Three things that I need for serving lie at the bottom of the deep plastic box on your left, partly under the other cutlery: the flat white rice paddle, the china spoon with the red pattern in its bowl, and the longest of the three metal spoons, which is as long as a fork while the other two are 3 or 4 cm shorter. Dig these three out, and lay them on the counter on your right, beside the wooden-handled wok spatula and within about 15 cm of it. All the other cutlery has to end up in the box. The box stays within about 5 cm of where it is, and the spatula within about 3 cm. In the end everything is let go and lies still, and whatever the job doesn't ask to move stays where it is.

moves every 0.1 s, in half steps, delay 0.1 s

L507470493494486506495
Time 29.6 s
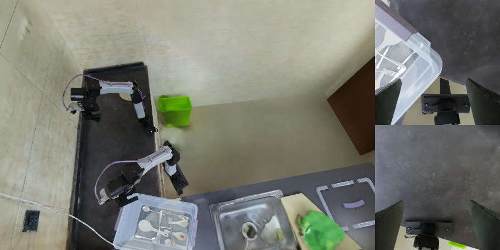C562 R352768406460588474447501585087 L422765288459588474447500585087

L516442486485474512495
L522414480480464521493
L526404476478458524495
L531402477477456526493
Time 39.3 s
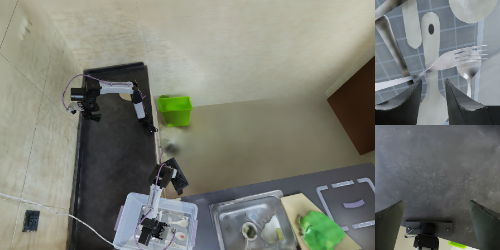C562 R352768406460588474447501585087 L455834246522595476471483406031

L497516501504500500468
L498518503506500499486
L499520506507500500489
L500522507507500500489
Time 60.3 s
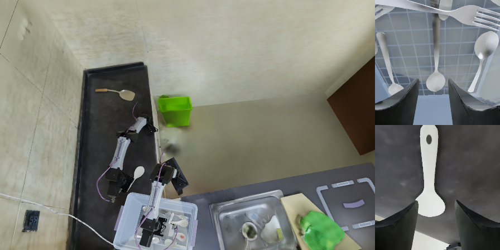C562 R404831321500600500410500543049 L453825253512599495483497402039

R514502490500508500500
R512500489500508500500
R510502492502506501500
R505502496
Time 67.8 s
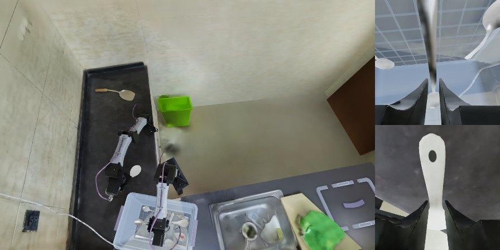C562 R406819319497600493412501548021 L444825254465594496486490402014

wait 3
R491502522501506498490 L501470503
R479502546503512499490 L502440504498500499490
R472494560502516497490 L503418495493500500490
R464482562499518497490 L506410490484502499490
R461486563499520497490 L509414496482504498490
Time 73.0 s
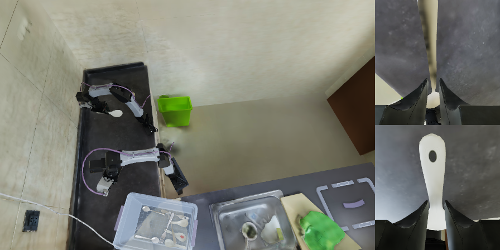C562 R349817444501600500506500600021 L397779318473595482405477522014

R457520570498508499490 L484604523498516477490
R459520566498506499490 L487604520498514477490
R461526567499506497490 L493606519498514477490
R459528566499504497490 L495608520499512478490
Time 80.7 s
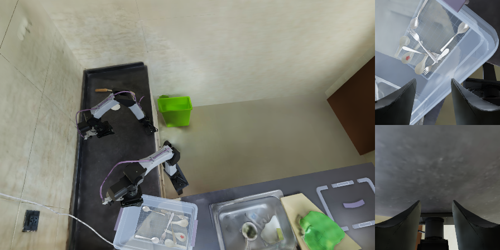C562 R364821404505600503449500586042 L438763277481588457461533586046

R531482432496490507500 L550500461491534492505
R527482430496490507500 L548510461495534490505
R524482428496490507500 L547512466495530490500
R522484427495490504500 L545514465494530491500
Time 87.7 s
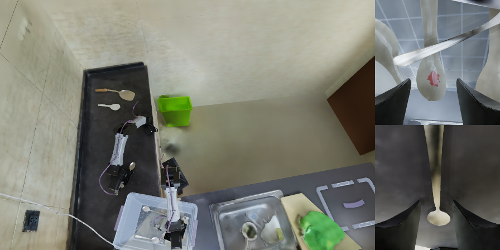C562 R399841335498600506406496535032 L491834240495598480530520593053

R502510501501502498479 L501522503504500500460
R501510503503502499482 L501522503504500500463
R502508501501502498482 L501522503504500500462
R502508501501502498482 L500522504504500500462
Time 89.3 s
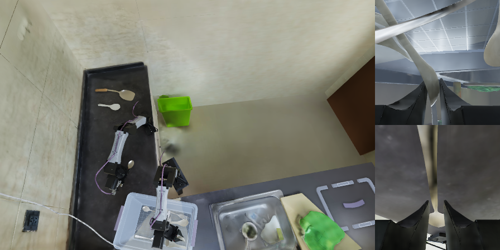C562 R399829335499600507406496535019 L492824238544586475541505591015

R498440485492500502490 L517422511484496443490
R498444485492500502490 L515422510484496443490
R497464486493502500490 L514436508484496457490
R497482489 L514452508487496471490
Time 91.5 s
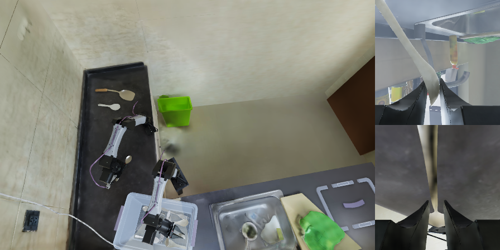C562 R394822343499600506410497544019 L494801242568568471540499592015

R472478575493520500490 L460450503492504542490
R472484579494520501490 L456448506495504546490
R477484575496520500490 L457454504494504543490
R474484576494520501490 L456450506493504545490
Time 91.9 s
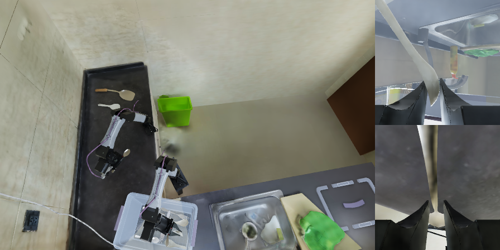C562 R389820355500600506416497554019 L490792245555578470541506591015

R473486577494520501490 L455450512495506546490
R478488573494520501490 L457454509495506542490
R475488574494520501490 L454450514493506545490
R475490578494520501490 L451448519495504546490
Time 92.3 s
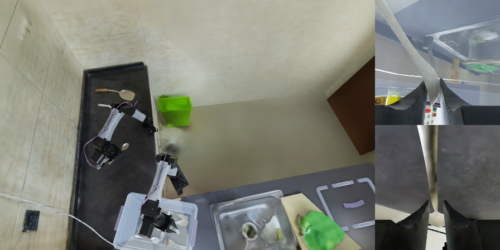C562 R384819366501600505423497564019 L484783249540586468541514590015

R477490575494518501490 L453454518494504543490
R476492577494516501490 L447450524493504545490
R476492580494516501490 L444450533492506547490
R480494574496514502490 L445454532493506545490
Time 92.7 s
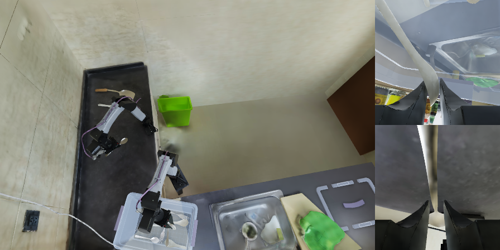C562 R379818378502600504433498574019 L479775254524591467540522589015

R478496573496512502490 L442454537491506544490
R480498574496512502490 L435456544491508544490
R480498574496512502490 L435460544492508542490
R479498576496512502490 L432462552491508541490
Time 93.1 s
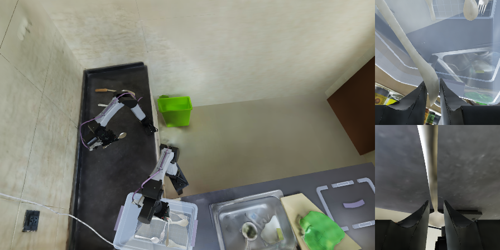C562 R374818390503600504442499582019 L474768261507593463537532587015

R477498578495512504490 L430464555490508539490
R480498574498512503490 L433470555491508537490
R481498576498512503490 L434478560495506535490
R483500577498512503490 L434488565499504532490
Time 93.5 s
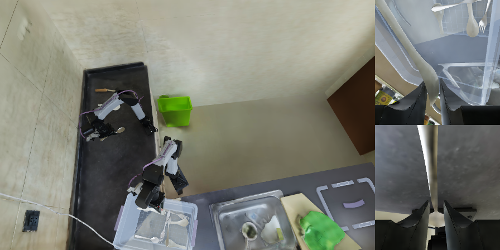C562 R369817401503600502452499588019 L465761271491589455535545582015

R485500578499510502490 L436496561504504528490
R484500575498510503490 L438506562507502526490
R483500577498510503490 L437512564509500524490
R485500573498510503490 L441514560509498520490
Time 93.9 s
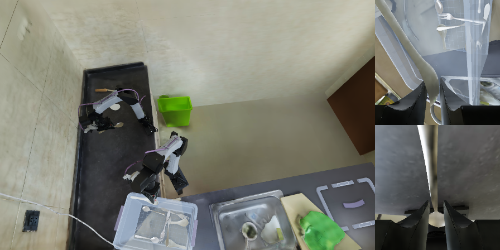C562 R363817415503600502464500593019 L454758284476585454533552579015

R483500572498510503490 L446518556511492516490
R481500573498510503490 L446522556513490513490
R480500570498510503490 L449526551513490510490
R474500569500510504490 L451534549515488507490
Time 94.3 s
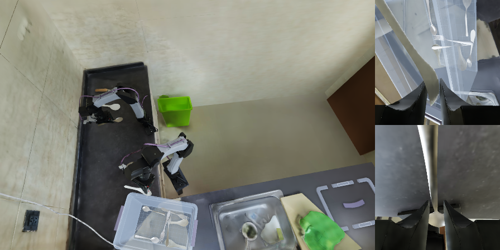C562 R361817425504600501473500596019 L446760293469585457533552579015

R468500570500512504490 L449538551517488506490
R465498568500512504490 L452538548517488503490
R466498570500512504490 L448546545518488502490
R465498572500512504490 L446554544516488501490
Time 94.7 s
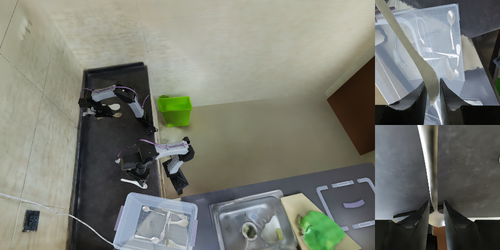C562 R357817437504600500484500599019 L439765302468587463532547582015

R469498568501510503490 L446554542514488500490
R469498568501510503490 L450558542513490498490
R470498571501512503490 L450564542511490497490
R473500570501512503490 L455564538510492495490
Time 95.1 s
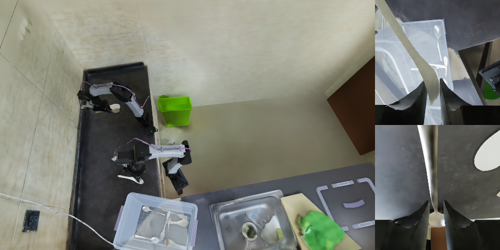C562 R351818448503600500495500600019 L431774310468589467530542585015

R475502571501512503490 L458568537509490494490
R475502571499512502490 L458572537507492493490
R476502570500510500490 L462572535505492492490
R474504569500510500490 L466574533504492490490
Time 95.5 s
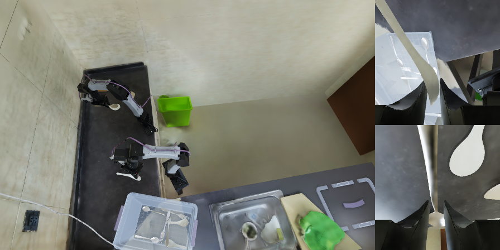C562 R346819460502600500505500600019 L425784316471591470530539587015

R473506570501510503490 L467578531503492492490
R474506569501510503490 L470576529501492491490
R476510570502508501490 L471578527500494488490
R476514570500506500490 L471582527498494487490
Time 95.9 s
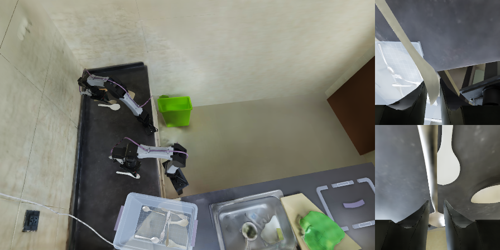C562 R341820471502600500514500599019 L420796321474592470530537588015

R478518566500504500490 L475580525497494489490
R479526567 L477582526497494489490
R478530566 L477582526497494489490
R479532560 L478580524498494487490
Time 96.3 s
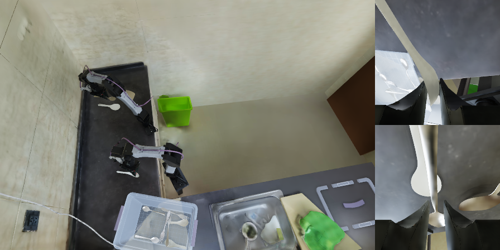C562 R336824482502600499519500598019 L416808326479592468530538588015

R484538552 L481582523498494487490
R488540546 L478584524497494489490
R489540540 L481580523496496488490
R491540530 L487574518497496489490
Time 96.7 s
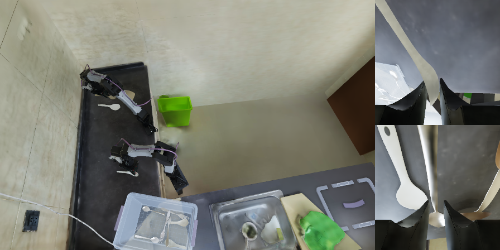C562 R333831490504600498519501598019 L412820330483593466530537588015

R493536519 L493564512498496492490
R497530512 L495554508498496492490
R504528505 L497546508498498492490
R512534500 L499542506499498494490
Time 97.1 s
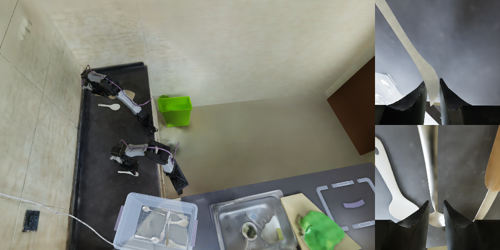C562 R331835493501600500518500598019 L410829332486593465530538588015

R515538498 L501536503
R515538498 L502532501
R515536498 L502532501499500494490
R515534498 L502532501500500493490
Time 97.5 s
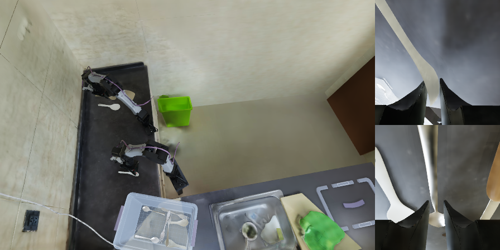C562 R330838493501600500518500598019 L410832332486593465529538588015

R515534498 L504532500500500493490
R515530498 L503528502500500493490
R517524499 L503522502
R515520498 L502520501
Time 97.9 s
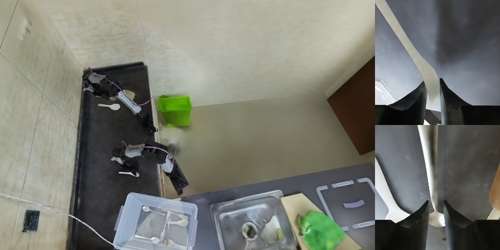C562 R331841493501600500518500598019 L410834332487593465530538588015

R514518500 L502518501
R515518498 L502518501
R515518498 L502518501
R513514498 L502514501
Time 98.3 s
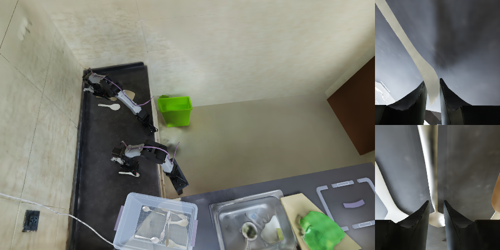C562 R331842493502600500518500598019 L410835332488593464530538588015

R506506501 L502508501
hold
hold
hold
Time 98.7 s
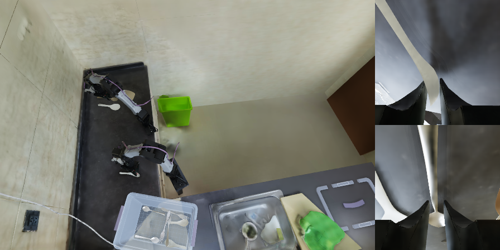C562 R332843493503600499517500599019 L410837332489593464531538587015

hold
hold
R500496500500502500518 L499498502502500501533
R500494500500502500518 L499494502502500501533
R500458500500502500515 L500470500502500501526
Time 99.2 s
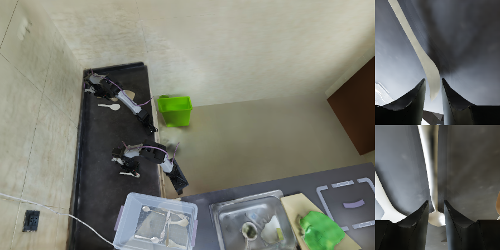C562 R333843493503600499516501599028 L410837332489593464531538587034

R500424500 L500444500
R491394504504502505500 L495420497503496507500
R480378509507502511500 L480402495506492520500
R493394481507502511500 L481402488509488527500
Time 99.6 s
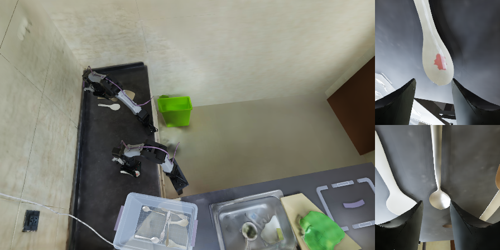C562 R335835492507600496517503599036 L413831331493593463532537587048

R500410458509500512500 L489410479509482527500
R508424449505500510500 L492426479508482521500
R513436430505498510500 L494430480508482521500
R517452419506498509500 L497430479510482522500
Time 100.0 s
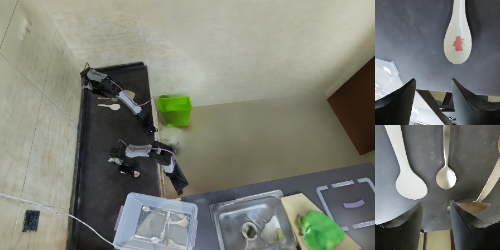C562 R337826488506600497516502599036 L413820328487593465522537590048

R520462416505500508500 L497428479511482524500
R520464416505500508500 L495422478510482525500
R521466417504502509500 L498422477510482525500
R522466419504502509500 L499426478510482522500
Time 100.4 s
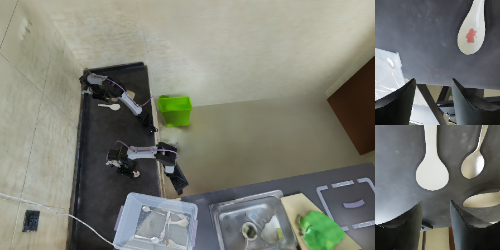C562 R342824475506600498513502599036 L414812324484593467511535593048

R521466417504502509500 L500424477511482524500
R521468414504502509500 L500424477511482524500
R518470417504502509500 L502426478511482524500
R520472416504502509500 L504424479510482525500
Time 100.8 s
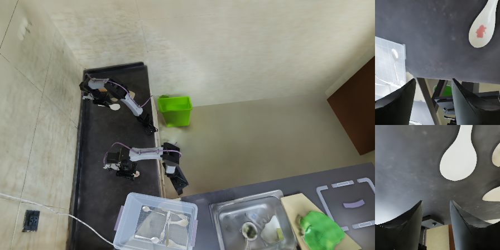C562 R347823462506600498511501599036 L415803319480593469499532595048

R522474415504504509500 L505424477511482524500
R522474419502504508500 L504426479510484522500
R522474419502504508505 L504424479510484522500
R524476416502504508505 L507424478511484524500
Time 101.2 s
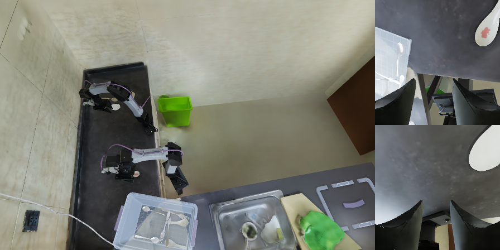C562 R351822449507600499509500600037 L416794315476592470487527595048

R523478418501504510500 L507426478511484524500
R523478418501504510500 L507424481511484524500
R524478416501506510500 L509424482511484524500
R525480419501506510500 L509426482510486522500
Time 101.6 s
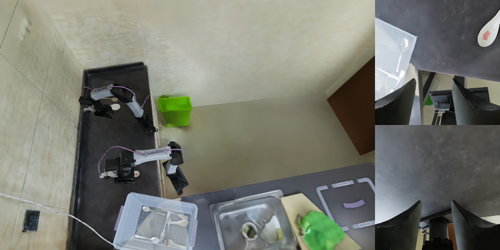C562 R356821437506600500507499600040 L417785310472592472476522595048

R526480417499506509500 L509428482511484524500
R527480415499506509500 L510426480511484524500
R526482417499506509500 L509430482511486521500
R528482416499506509500 L506432483512486519500
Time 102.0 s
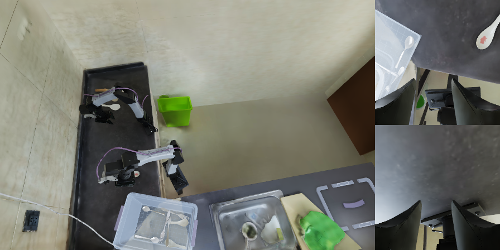C562 R361821424505600501505498600040 L419775305467590473465515592048

R528482416497508508500 L504436482514486518500
R527482418497508508500 L504440482513488517500
R527482418497508508500 L503456492509494515500
R531482416499506506500 L499472502505500510500
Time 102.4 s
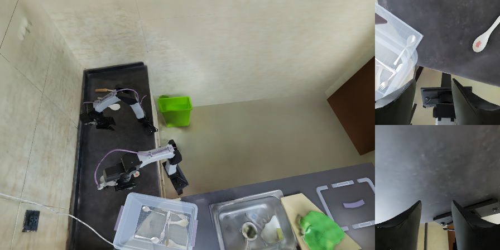C562 R365821411505600502504498600040 L421767301463589475456507589048

R531482420499506506500 L500482507503502507500
R530482417496508507500 L501486506501502506500
R529482415496508507500 L502484504501502506500
R525482419497508505500 L504484505
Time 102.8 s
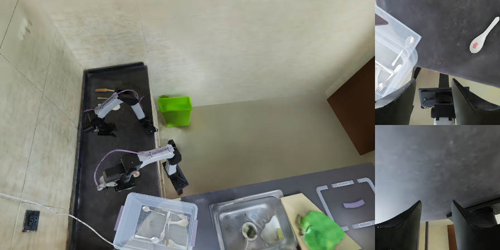C562 R371821399504600503502497600040 L420766301462589476455505589048

R522484415497508505500 L503486502
R518486410497508505500 L502492501
R517484416496506507500 L502496501
R518486415496506507505 L502496501
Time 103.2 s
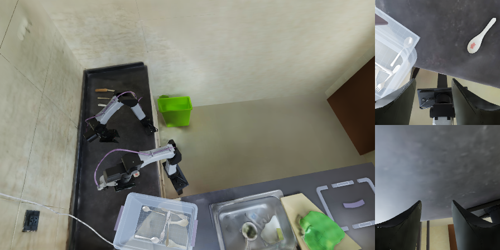C562 R376821387504600504501496600040 L420765301460589477455503589048

R520486411496506507505 L503496499
R517488419496506507500
R518490417497506505500
R519492413497506505500
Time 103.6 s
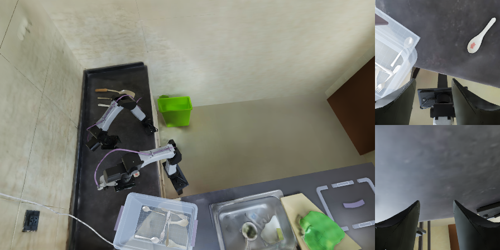C562 R380822376504600505500495600045 L420764301460589477456503590048

R515490422497504505500
R520494423499504506500
R520496416499504506500
R519494427499504506500
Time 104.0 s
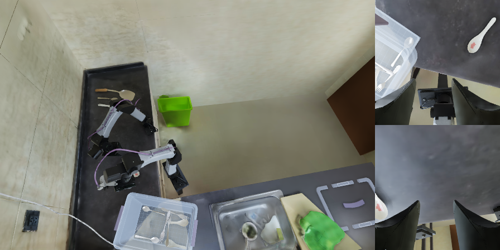C562 R384825363504600506499494600045 L420764301460589477456503590048

R521498428500504504500
R521498424499504506500
R516496432499504506500
R521498436500504504500
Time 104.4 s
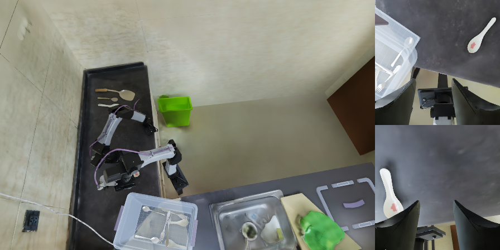C562 R388828353504600507498493600045 L420764301460589477456503590048

R519498436500504504500
R519498432499502506500
R515494453
R511490460499502506500
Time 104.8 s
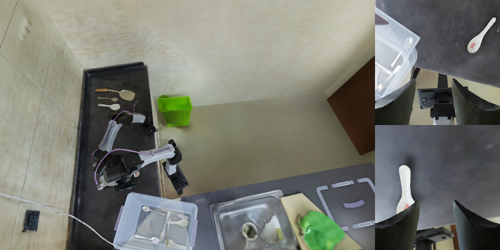C562 R391830346504600509498491600045 L421764301460588477456503590048

R508488460497502505500
R509490459497502505500
R511492464
R511490467
